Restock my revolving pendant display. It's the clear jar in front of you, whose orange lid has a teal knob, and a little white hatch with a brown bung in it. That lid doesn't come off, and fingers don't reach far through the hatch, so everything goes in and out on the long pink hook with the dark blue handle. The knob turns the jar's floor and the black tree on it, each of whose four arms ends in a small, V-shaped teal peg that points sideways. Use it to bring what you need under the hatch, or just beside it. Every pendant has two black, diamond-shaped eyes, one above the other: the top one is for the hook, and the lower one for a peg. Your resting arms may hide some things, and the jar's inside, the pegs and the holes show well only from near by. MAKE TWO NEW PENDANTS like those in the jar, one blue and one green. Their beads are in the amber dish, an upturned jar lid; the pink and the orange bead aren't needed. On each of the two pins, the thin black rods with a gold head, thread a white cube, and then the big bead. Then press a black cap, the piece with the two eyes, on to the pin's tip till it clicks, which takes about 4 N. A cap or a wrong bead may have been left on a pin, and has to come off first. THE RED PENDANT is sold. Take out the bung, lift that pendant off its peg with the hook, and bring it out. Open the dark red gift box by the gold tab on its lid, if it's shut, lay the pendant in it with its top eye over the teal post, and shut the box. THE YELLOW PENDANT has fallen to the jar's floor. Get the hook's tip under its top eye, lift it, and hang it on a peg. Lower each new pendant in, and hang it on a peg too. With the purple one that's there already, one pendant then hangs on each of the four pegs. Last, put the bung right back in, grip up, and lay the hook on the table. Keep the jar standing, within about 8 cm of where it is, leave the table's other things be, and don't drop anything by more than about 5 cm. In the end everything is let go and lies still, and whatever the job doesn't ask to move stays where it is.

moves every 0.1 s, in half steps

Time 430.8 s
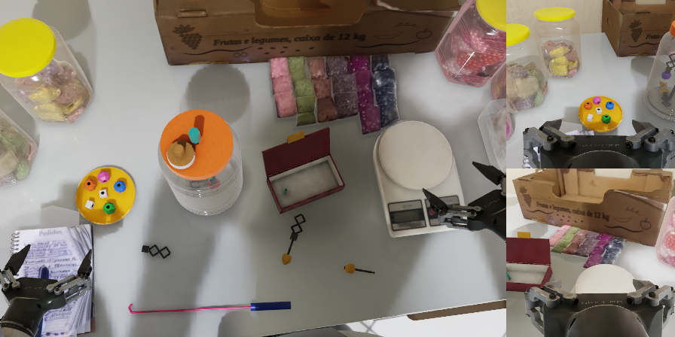C571 R580710320461555574589501546102e604674175 L417713289507557582600499492102e441664143

L515490509502508500460
L529478517502516498460
L547464531504528499460e420482516
L558454539506534499460e398476525
L560456537504536499467
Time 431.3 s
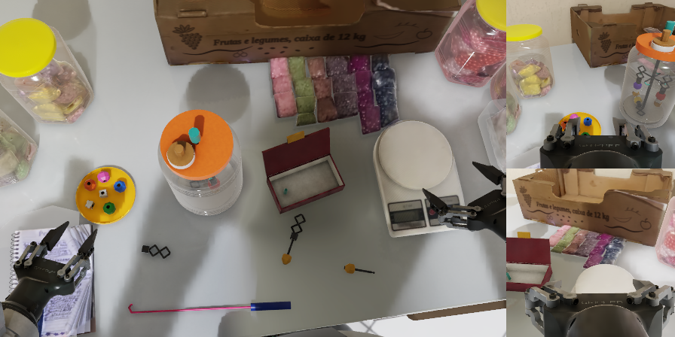C571 R580710320461555574589501546102e604674175 L428705296526554580595498470042e426661147

L558456537504536499479
L558454541506536499492
L556456540506536499500e393474564
L558458539504536499500e390460572
L558460537504536499500
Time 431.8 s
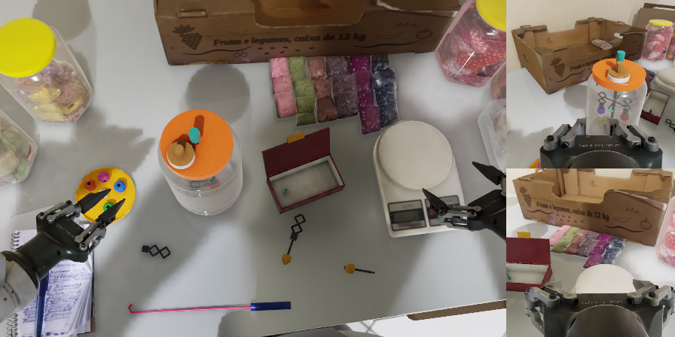C571 R580710320461555574589501546102e604674175 L445693306553549569580499440028e400656164

L560456537505534497500
L558456539504534499500
L558456539506536499500e411432610
L556458540506536499500e416408617
L526482525502520500500
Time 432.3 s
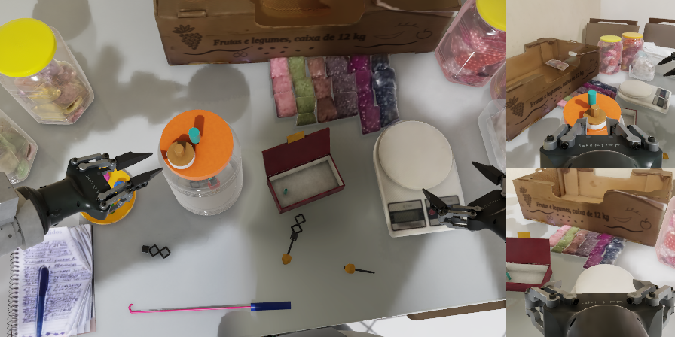C571 R580710320461555574589501546102e604674175 L460681315573545552558501418028e380644188

L501500508
L498504500
hold
hold
L507504505
L515508509
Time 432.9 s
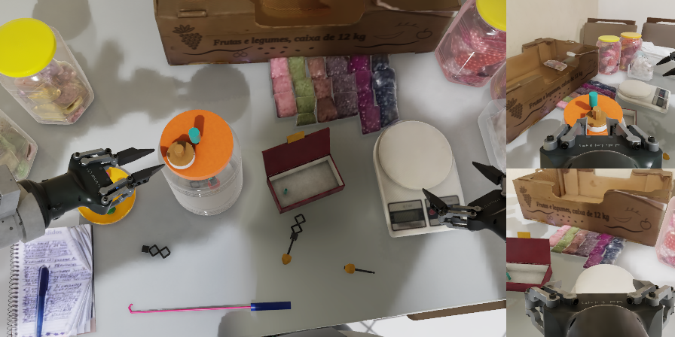C571 R580710320461555574589501546102e604674175 L461682316573545551557500418028e378640192

L524514514
L529518519
L531520518
L529520517
L517514509
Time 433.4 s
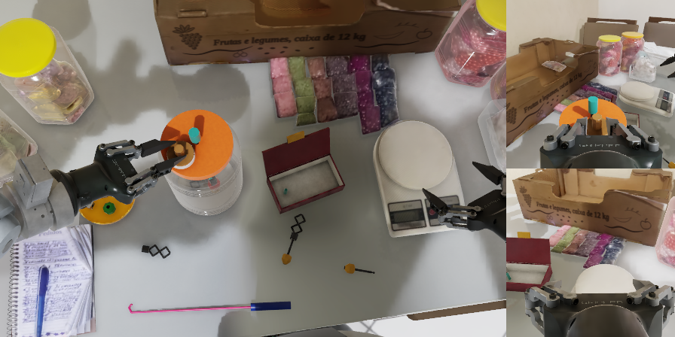C571 R580710320461555574589501546102e604674175 L469686321574544551557500418028e374628203

L504508503498500502479
L500502502500498500479
L500502502500500500486
L500502500500500500493
L498502500500500502493
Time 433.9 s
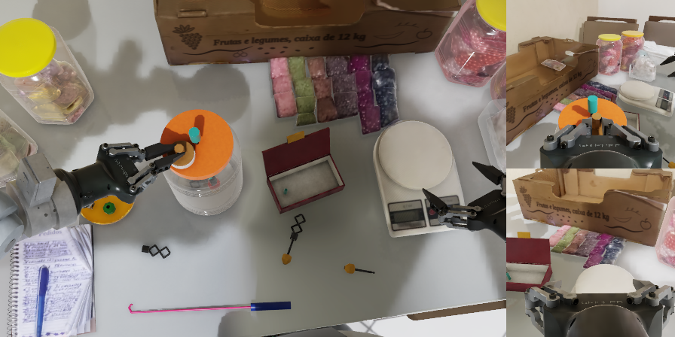C571 R580710320461555574589501546102e604674175 L469686321574545551557500418015e373626205

L498500500500500502493
L500496500
L500492500
L500484500
L502478500
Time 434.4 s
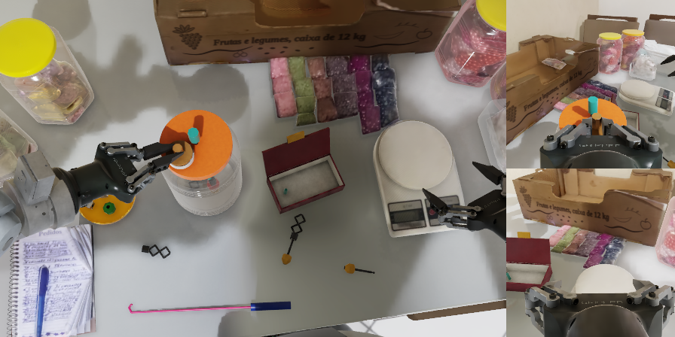C571 R580710320461555574589501546102e604674175 L468685321573546551557500418015e374627204

L502466500
L502456500
L504468501
L504486501
L502496498
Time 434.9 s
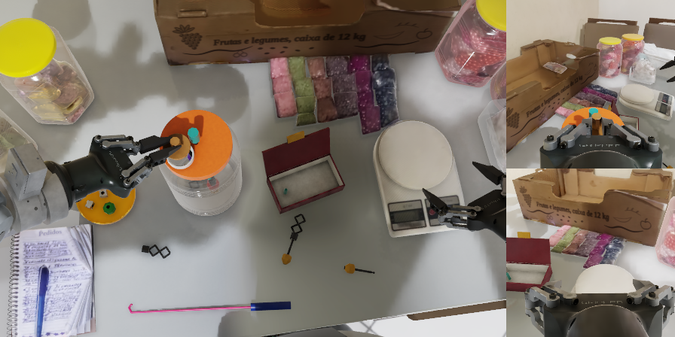C571 R580710320461555574589501546102e604674175 L468679321573545551557500418015e374631201

L502496498
L502496500
L502496500
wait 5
L478496498501500496490
L454492498503500494490
L428496506503496492490
L422498504502498490490
L426500505501498492490
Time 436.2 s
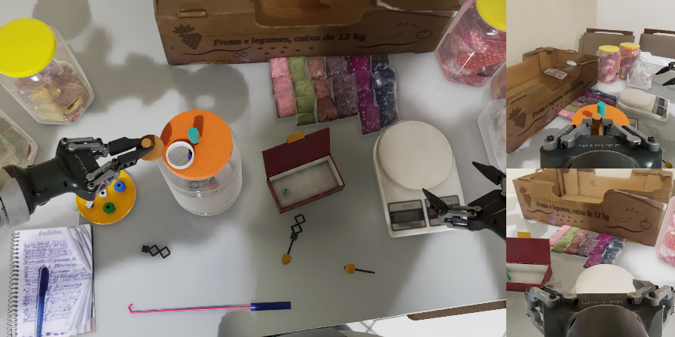C571 R580710320461555574589501546102e604674175 L457677320577539550555499417015e378641194

L432524504503494494490
L441546498501494496490
L456546494498494498490
L470550495498494500490
L481560491
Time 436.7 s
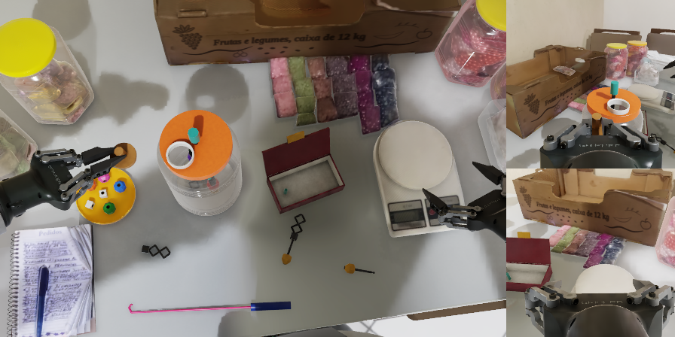C571 R580710320461555574589501546102e604674175 L446686319576537553558499418015e380645189

L488574490498494502490
L490578490497492504490
L496558489496494501490
L497556491496496501490
L499568492497494504490
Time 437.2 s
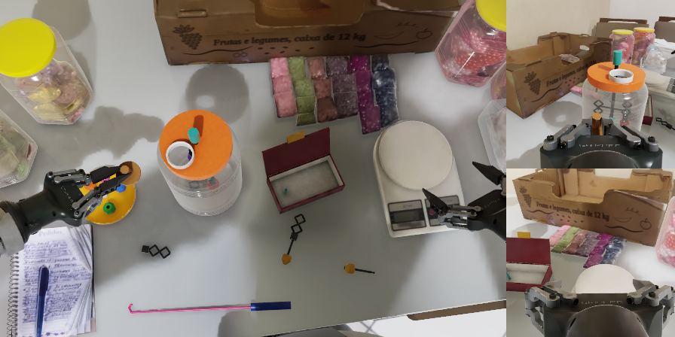C571 R580710320461555574589501546102e604674175 L445700317573539556561499421015e381646187

L500574488497494504490
L502570488498494502490
L500574490497494504490
L500574490497494504490
L502574490495494503490
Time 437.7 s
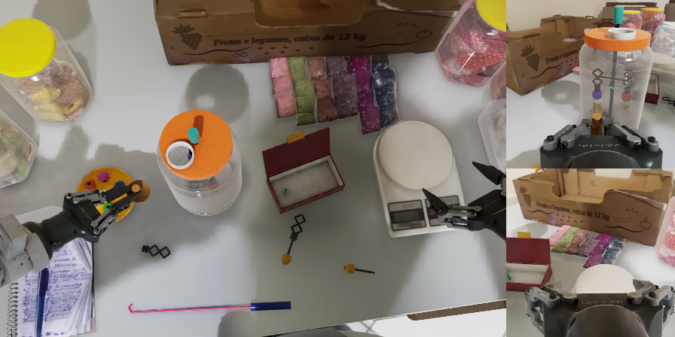C571 R580710320461555574589501546102e604674175 L446720314568543559565500424015e382650187

L502572490495496503490
L502562490498496502490e517536493
L497546493e516532491
L499536496
L496532499
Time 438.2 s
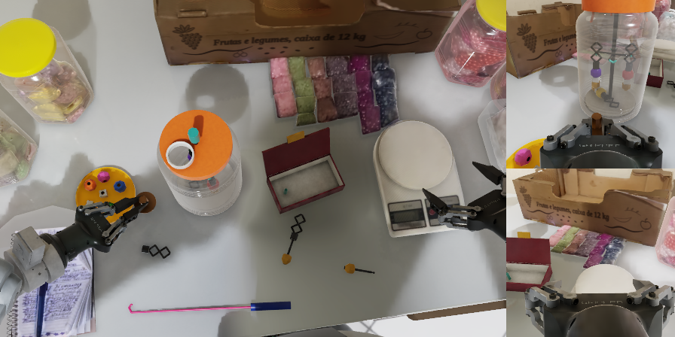C571 R580710320461555574589501546102e604674175 L446732313567545560566500425015e385656187

L498532498498498502490
L498524498
L498518498
L498520498
L498518500
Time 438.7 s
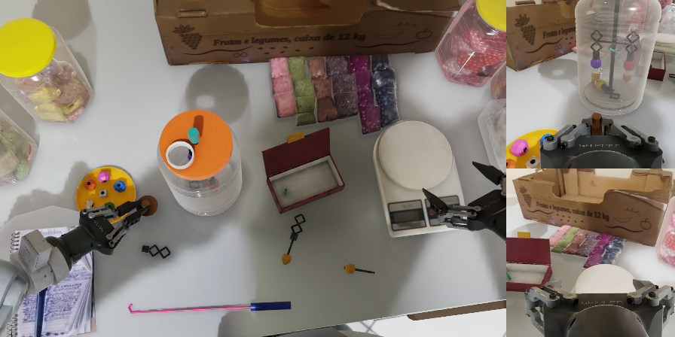C571 R580710320461555574589501546102e604674175 L446736313566545560567500426015e386659187

L498518500
L498518498
L501518496
L500514498
L500508498
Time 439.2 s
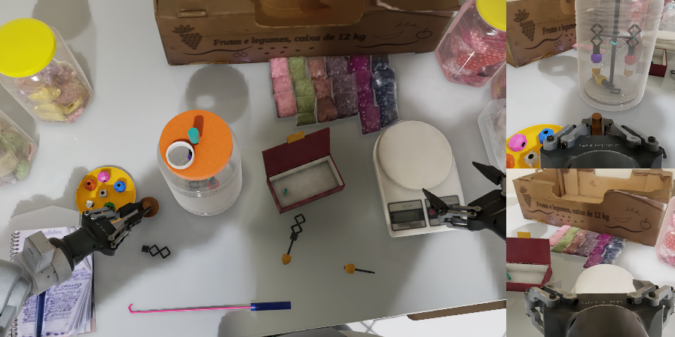C571 R580710320461555574589501546102e604674175 L446739313566545560567500426015e387661188

L498504498
L498504498
L500504498
L498504498
L498504498
L500504498
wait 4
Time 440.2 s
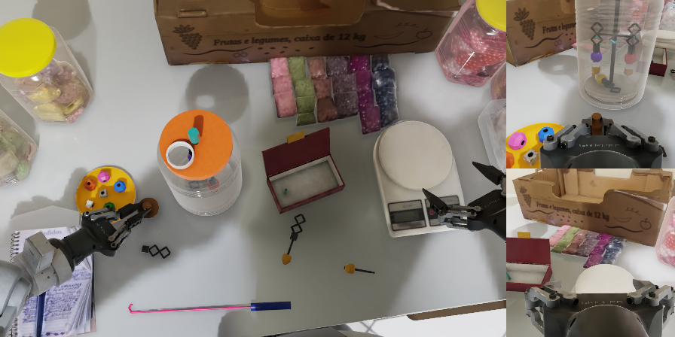C571 R580710320461555574589501546102e605674175 L446739313566546560567500426014e387661187

R479506502495498507460 L500500500500500500514
R459510505488496512460 L500500500500500500511
R441512510485494518460e544512540 L491494492500500500509
R432514514484494520463e552512550 L482488485
R444518508485492516475 L482486487
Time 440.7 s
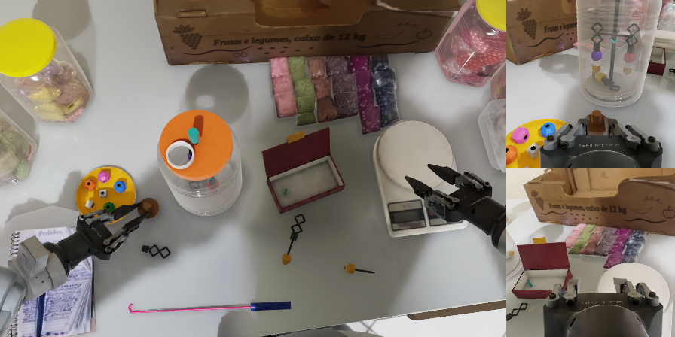C571 R567713322451557566586518548044e613676183 L444739311566546560567500426025e386658186

R442516508485492516487 L485478479499504504510
R435518509481494517500e611452571 L485472469497506508510
R443520500481492513500e590462565 L490472474497506508507
R444524494480496509500 L501470474492510513500
R438524495476502510500 L506468467487514518500
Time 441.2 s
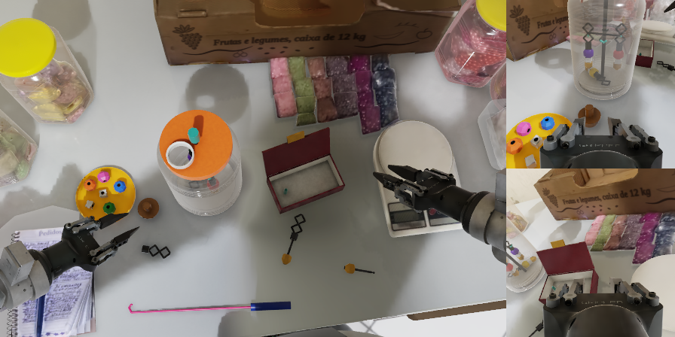C571 R552717323441560555581538545037e631670199 L441733303564555553563501423034e382646185

R445518490481498507500e556474573 L510466477491514515500
R448518485478502500500e555472581 L513466470491516517500
R441522479470506499500 L509462461486518522500
R441512475474504497500 L513452462486520522500
R455508480481506495500e514508570 L513452460486520524500
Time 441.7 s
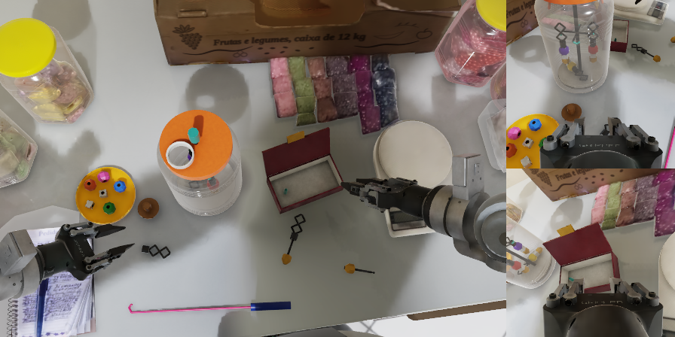C571 R540723319444571543583547529037e640669218 L441725293559572536551501414034e381638183

R459508477481506495500e507512566 L513454460486520524500
R462510475479506492500 L515452460486520524500
R464508475479508490500 L512470478494512513500
R458504474477508492500e484532578 L511486496
R458504472477510490500e482528592
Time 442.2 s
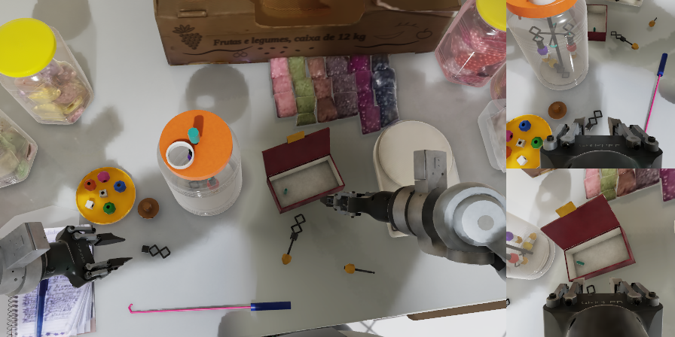C571 R532727312455584530589544511037e637676235 L443718287552582524542500409034e380636184

R468510472476510484500
R459508466474512485500
R459508468474514485500e443544591
R459510466474514485500e476486636
R467512470475512483500 Le497488506
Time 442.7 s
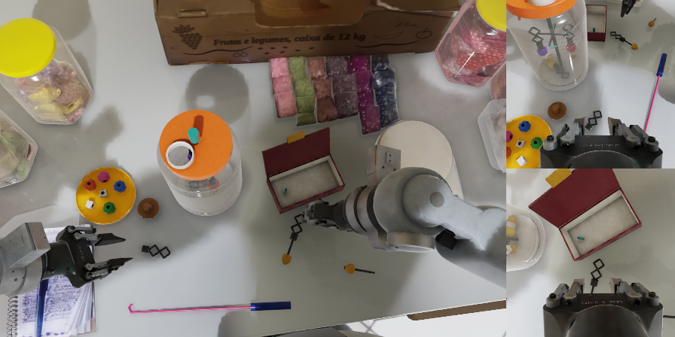C571 R523730301470595512594531488037e626682262 L443718287553581524542500409034e380636184

R477514471475510481500 Le497488506
R480516474475512479500e468414657
R480514478477512480500e455428628
R482510487483508483500
R484510487486506487500
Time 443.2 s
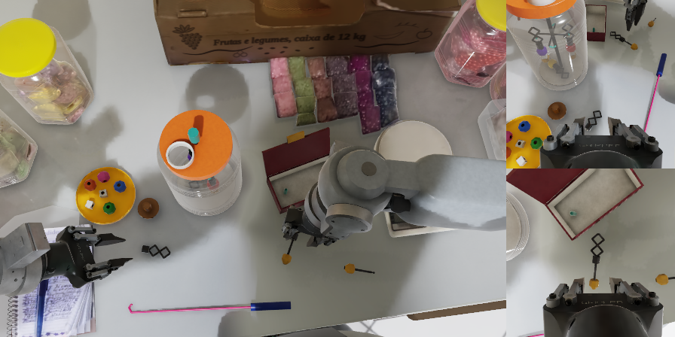C571 R517733293485599493596512473037e618667293 L443718287553582524542500409034e380635185

R491508492491504494500
R493506495493504495500e483476529
R492506490491506492500e480476533
R493504495493504493500
R493504493493504495500
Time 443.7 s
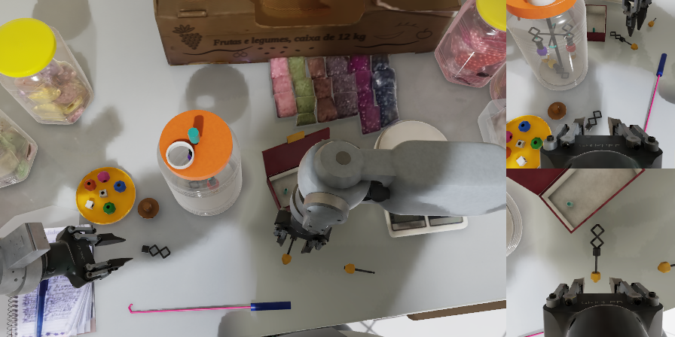C571 R515734290490598485595505469037e613663300 L443718287553582524542500409034e379634185

R493506493493504495500
R493506493493504495500e484486520
R493504493493504495500e485486518 Le497490506
R496502499 Le497488506
hold
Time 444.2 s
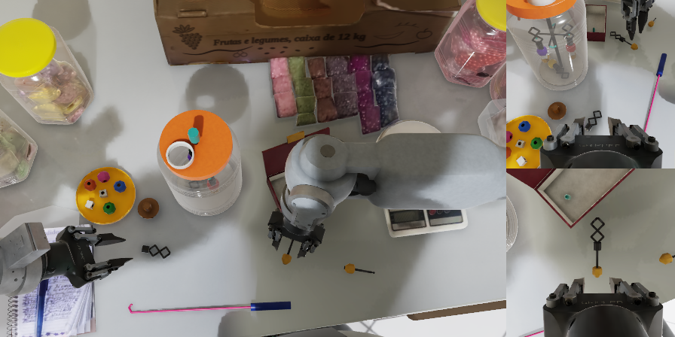C571 R513735289493598481594500466037e609662303 L443718287553582524542500409034e379633185

hold
hold
hold
hold
hold
hold
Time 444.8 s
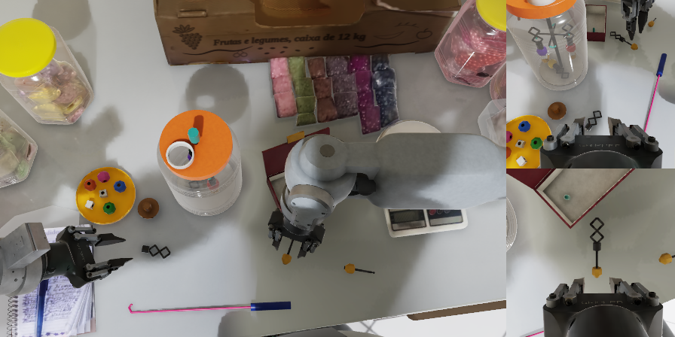C571 R513735289493598480594500466037e609663303 L443718287553582524542500409034e379633185

R500510498
R500518498
R499530496
R497538495
R499542494
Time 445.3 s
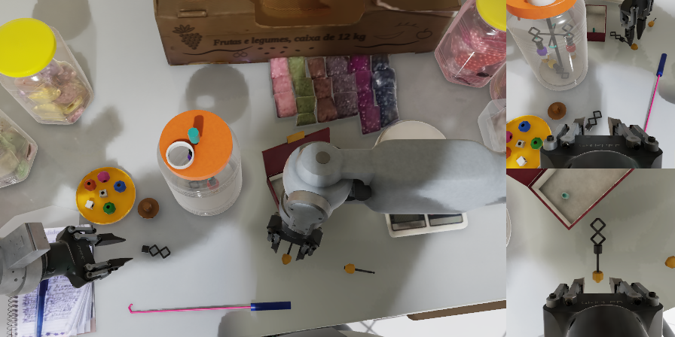C571 R513741288493598481594500466037e609664302 L443718287553582524542500409034e379633185

R499540494500502500500
R501524496500502500472
R501508496500500500472
R498502500500500500482
R500502500500500500493
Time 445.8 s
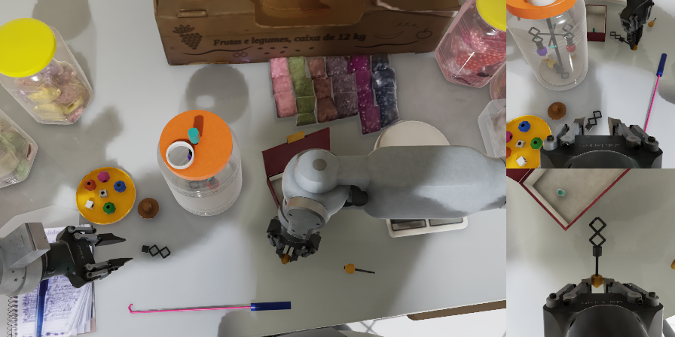C571 R513745288493598481594500465017e609666301 L443718287553582524542500409034e379633185

R500502500500500500493
R500502500500500500493
R500480500
R500460500
R497444504
R497444504
R497466504
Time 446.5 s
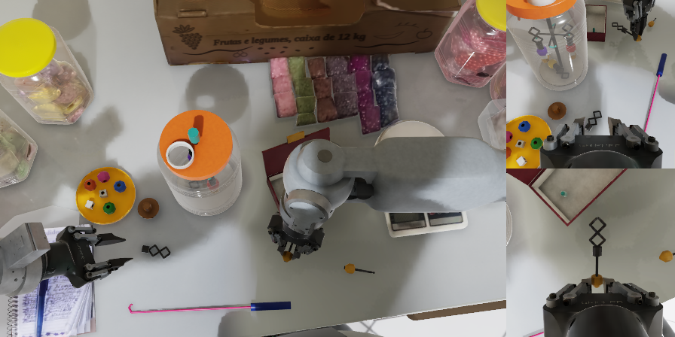C571 R513736288493598480594499465017e609663303 L443718287553582524542500409034e379633185

R498486502
R500496500
R498496500
R498496500
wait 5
R494496499500500510490 L514494502498508500496
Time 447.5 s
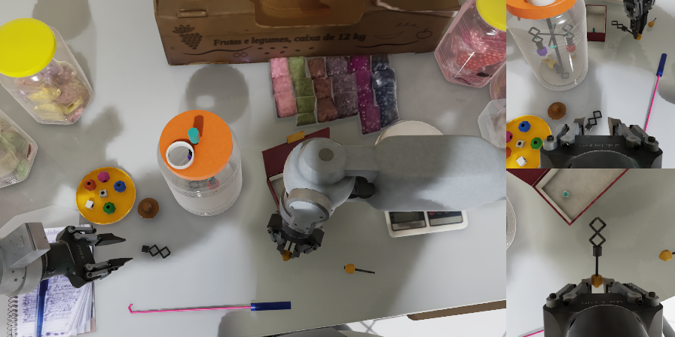C571 R512734288492598481594501465017e610663302 L444718287553581523541500409034e379632187

R488494500501500518490 L528486505498516500500
R486492498502500525490 L541476509496524501500
R479488494502500533490 L551470509494530501500
R479486492502500535490 L555468512496534501500
R481486493502502535490 L553470511496532501500
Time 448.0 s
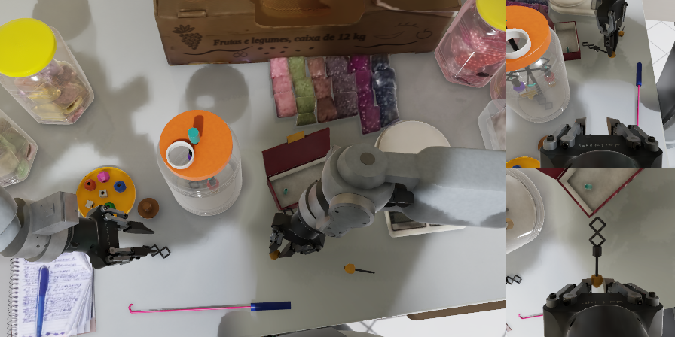C571 R506731288465592483590528466017e622663292 L457710289557582506517496401031e373624206

R479486492504502535490e556520425 L527484507514544502500
R481488493502500533490e551524420 L503496505534556502500
R477488490500500535490 L494502501546566502500
R480488497502502535490 L496500499554578504500
R483490493502502533490 L501500496556582504500
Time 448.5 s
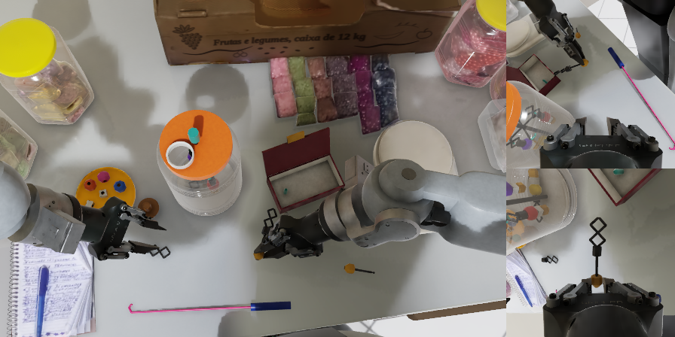C571 R499727287439578486577554467017e634664277 L459709290557582502463528411031e373620213

R483490493502500533490e531502440 L502498498556582504500
R483492493502500533490e524506443 L500498498555582502500
R482494497502502535490 L500500498557582502500
R491500496500502522490 L498500500536552500500
R500506498498502510490 L505500497518524503500
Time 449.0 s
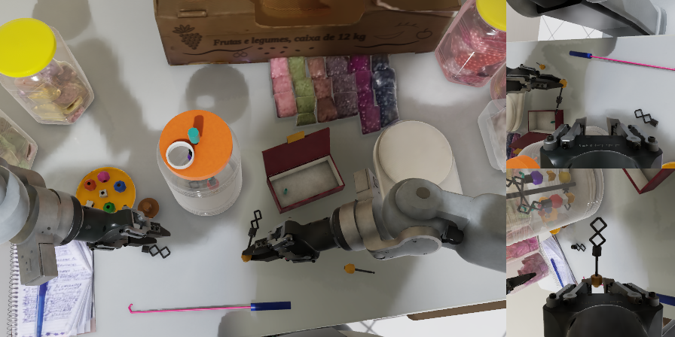C571 R493723285418556488557576468017e640664266 L460709291556583503419555478031e373619212

L498500500508512499500
R502504500499500504490 L501498496507516497500e514370547
R498502500501500506490 L494500499513522498500e516364549
R494502499502500511490 L476502498522532504500e522368538
R492498499501500516490 L474504497528540505500e519416520
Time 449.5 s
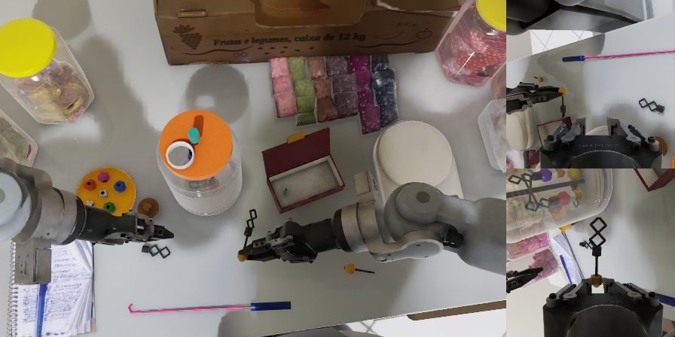C571 R491722285414549489550581469017e640665264 L461708290556583503417556505031e375602219

R488496498500500524490e500516476 L488502498540558503500
R482494497501500531490e494524475 L496502499552576503500
R480496497502502533490 L502498500559586502500e500498498
R480496497502502533490 L502498502565594501500e509466516
R491502496529492521490 L497502493556588504500
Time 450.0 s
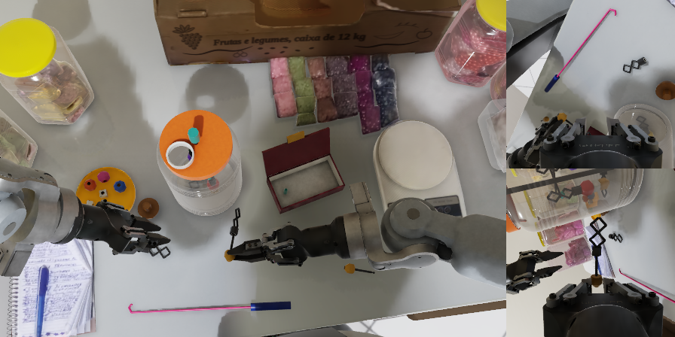C571 R486718285403524490526594477017e638670260 L460708291556583504445533577031e376600219

R500510498557486510490 L495502491546572504500
R502504500578482508490 L507496495526538492500
R500502500590478510490e500496510 L516490499509514483500
R500498500594476510490e500496510 L524486500505508474500
R502504498594476509490 L531482499508512469500
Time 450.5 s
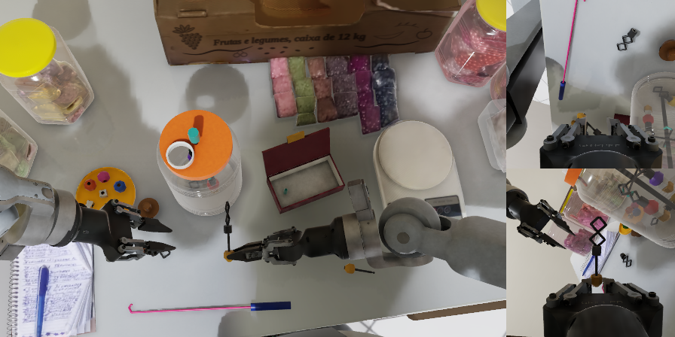C571 R486718285403523490515586548017e637671260 L464706289566575501473522594031e375601219

R502504498594478510490 L530482501508512467500
R503502496594476510490 L530482503508512467500
R503504496580480508490 L528486503507510471500
R502504498568484506490e499504492 L524490502504508476500
R503504496536490502490e500506490 L512496502502504486500
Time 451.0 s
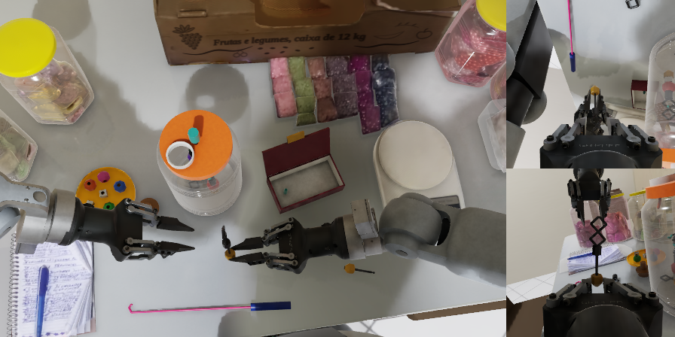C571 R486719286403524490495522597017e638670261 L474701288585553497490521597031e374606225

R501498496508498501490 L508504501501502494500
L514504500501502494500
R501502496 L516504501
R502504498 L512504502503502496500
R502504498 L514502502
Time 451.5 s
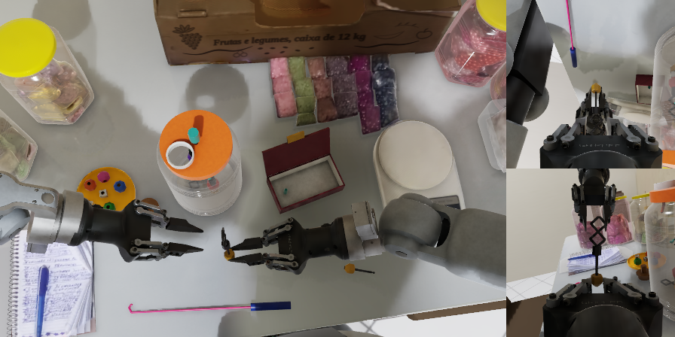C571 R486718285403523490495520598017e638671261 L477701287587549496493521598031e375606230

R502504498 L510504502501500496500
L510502502
L510504502500500498500
L508500503
hold
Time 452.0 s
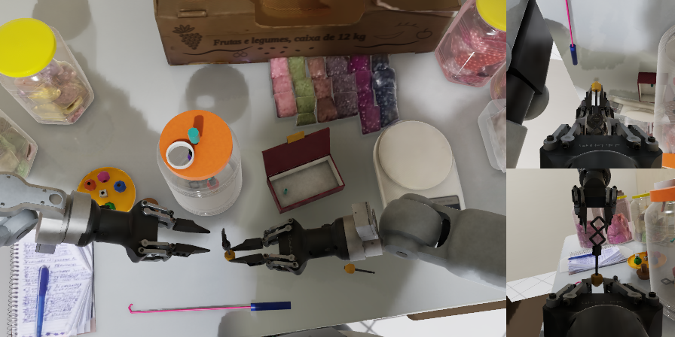C571 R486718285403523490495520598017e638671261 L480702287588548495494521598031e376606234

hold
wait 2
L506506501
L514510500
L521514498500502500500
L523514496
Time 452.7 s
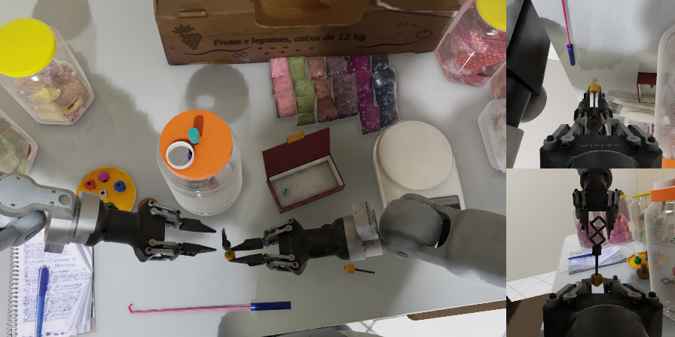C571 R486718285403523490495520598017e638671261 L483704288588548495494520598031e376606237

L521512494
L513506496
L511504496500502502500
L511506498
L513506496
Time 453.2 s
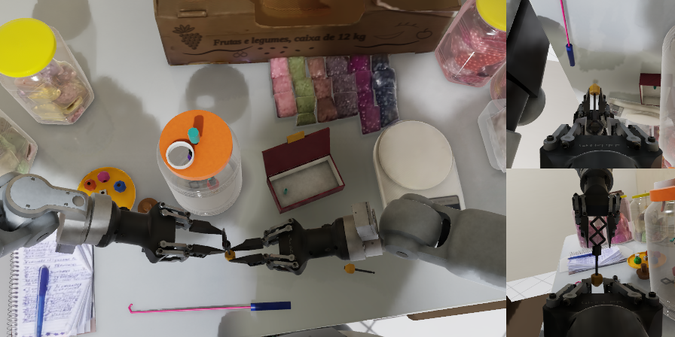C571 R486718285403523490495520598017e638671261 L486706287587549495494521598031e378606242

L511508496
L511506496
L511506496
L509504497
L505502497500502500476
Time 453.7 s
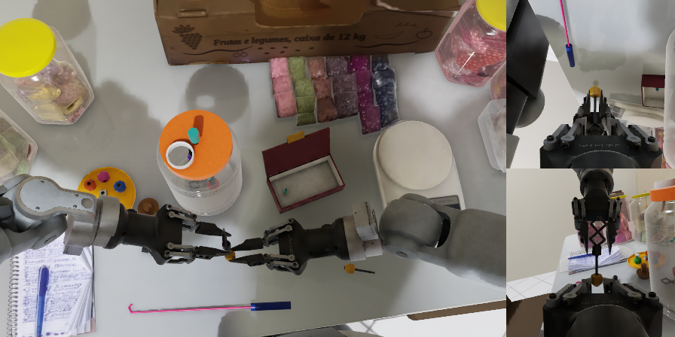C571 R486718285403523490495520598017e638671261 L488708287587549495494521598031e378606244

L500500498500502500476
L500500500500502500484
L500500502500500500494
L498500502500500500494
L498500502500500500494
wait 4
L500496502
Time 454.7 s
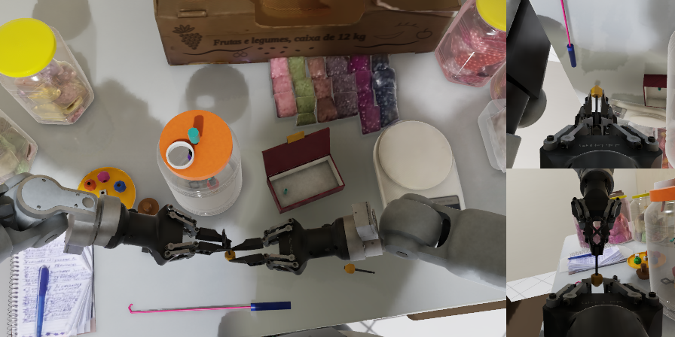C571 R486718285403523490495520598017e638671261 L488708287587549493496521598013e379606245

L500492502
L499486504
L499482506
R502506500 L501478508
R502506500 L501478506
